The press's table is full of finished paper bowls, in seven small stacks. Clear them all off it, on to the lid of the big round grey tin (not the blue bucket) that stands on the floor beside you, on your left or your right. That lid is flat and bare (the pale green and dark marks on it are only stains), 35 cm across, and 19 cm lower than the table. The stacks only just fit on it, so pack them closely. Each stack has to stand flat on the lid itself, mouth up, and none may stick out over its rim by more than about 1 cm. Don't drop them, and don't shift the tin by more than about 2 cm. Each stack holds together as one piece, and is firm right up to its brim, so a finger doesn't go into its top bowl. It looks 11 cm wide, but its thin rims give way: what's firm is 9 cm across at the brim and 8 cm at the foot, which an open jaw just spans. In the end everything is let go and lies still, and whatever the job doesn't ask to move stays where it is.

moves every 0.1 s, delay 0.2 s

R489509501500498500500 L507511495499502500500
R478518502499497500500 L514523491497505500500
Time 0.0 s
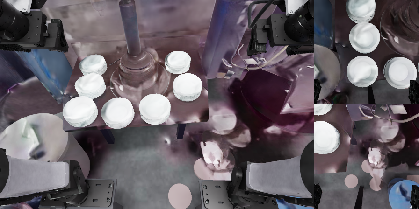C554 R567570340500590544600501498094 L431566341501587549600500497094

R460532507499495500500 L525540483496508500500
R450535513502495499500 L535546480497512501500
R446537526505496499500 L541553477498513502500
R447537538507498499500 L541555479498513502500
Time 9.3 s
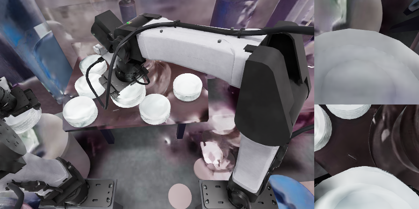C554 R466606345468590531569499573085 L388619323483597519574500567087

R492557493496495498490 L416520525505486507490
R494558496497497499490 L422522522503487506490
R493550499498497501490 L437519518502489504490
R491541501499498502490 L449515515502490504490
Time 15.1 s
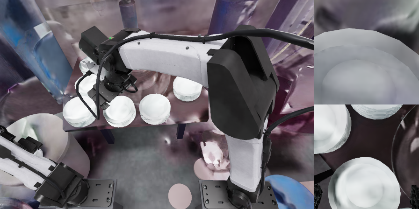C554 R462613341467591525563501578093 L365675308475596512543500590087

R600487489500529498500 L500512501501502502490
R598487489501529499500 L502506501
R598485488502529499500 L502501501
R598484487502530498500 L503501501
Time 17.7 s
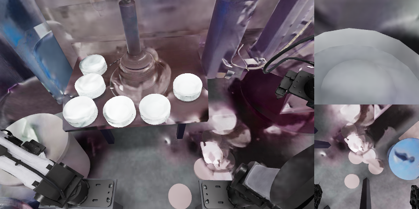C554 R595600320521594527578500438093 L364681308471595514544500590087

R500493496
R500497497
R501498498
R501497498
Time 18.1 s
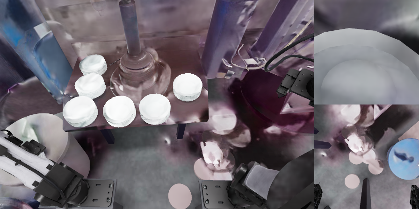C554 R595598319522594528578500438093 L364681308471595514544500590087

R501497498
R501497498
R501497499
R501497499
R501497499
R501497499
R501497499
R501497499
R501497500 L501503500
R500497500 L500505500
L500505500500500500514
L499503501500500500508
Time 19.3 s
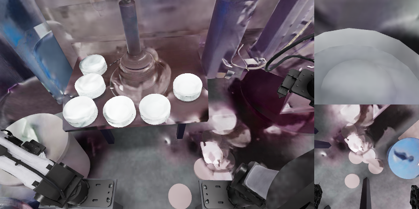C554 R595597319522594528578500437093 L364681308471595514544500590087

L499489501501500501506
L498475501
L497453501
L494434503
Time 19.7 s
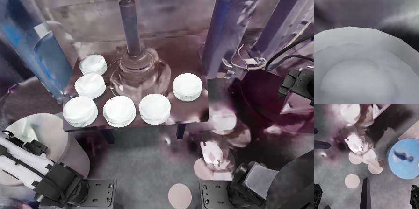C554 R595597319522593528578500437093 L365682307472595513544500590093

L498424504
L508426502499502497500
L525430502498505495500
L536429506497508494500
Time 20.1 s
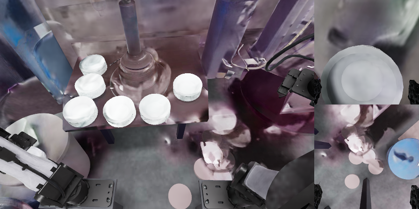C554 R595597319522593528578500437093 L362663309467593516544501590093

L550430511498513495500
L557432513498516495500
L565438512497520495500
L571443511497524495500
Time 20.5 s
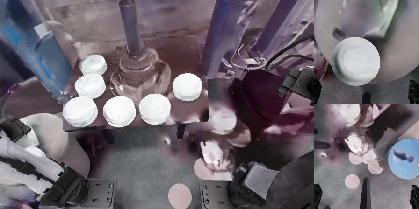C554 R595597319522593528578500437093 L371641311468593518552501586093

L577450511497529495500
L581456510497532495500
L583461509497534496500
L583463509497536497500
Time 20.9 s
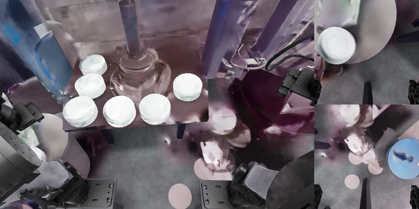C554 R595597319522593528578500437093 L391625317474593525572502570093

L578466507498534497500
L572467505498532498500
L557472502499524498500
L544476501499518498500
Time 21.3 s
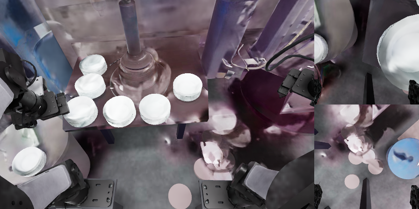C554 R595597319522593528577500437093 L416615324486594531593502536093

L524481498500508499500
L511485497
L504488496
L502488497
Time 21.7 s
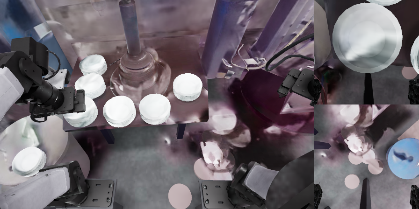C554 R595597319522593528577500437093 L429611325494595531599501515093

L502488498
L502488498
L502487499
L502488499
L502487499
L502487499
L502487499
L502487499
L502487499
L502489499
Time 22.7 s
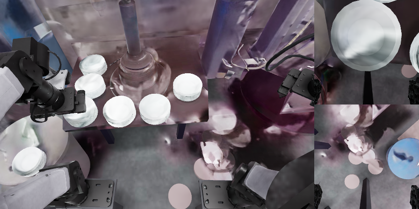C554 R595597319522593528577500437093 L430611325494595530599501515093

L501493499
L501497499
hold
hold
